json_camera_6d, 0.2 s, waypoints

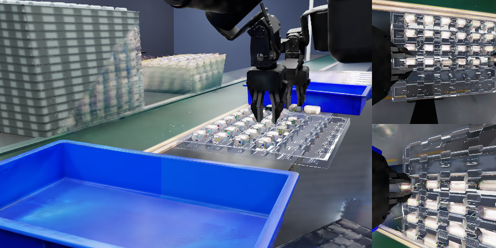R 343 -62 1280, 8 91 40, -91 -9 40, 24. L 196 -20 968, 10 91 40, 89 10 -44, 30. Camera 264, 0 -98 -21
{"right": {"position": [0.343, -0.062, 1.280], "rotation": [-0.403, 0.402, -0.822, -0.911, -0.093, 0.401], "gripper": 0.024}, "left": {"position": [0.196, -0.020, 0.968], "rotation": [0.443, -0.404, 0.800, 0.891, 0.095, -0.445], "gripper": 0.030}}

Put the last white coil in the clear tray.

{"right": {"position": [0.354, -0.057, 1.281], "rotation": [-0.436, 0.402, -0.805, -0.894, -0.093, 0.438], "gripper": 0.000}, "left": {"position": [0.196, -0.020, 0.968], "rotation": [0.444, -0.404, 0.800, 0.890, 0.096, -0.445], "gripper": 0.029}}
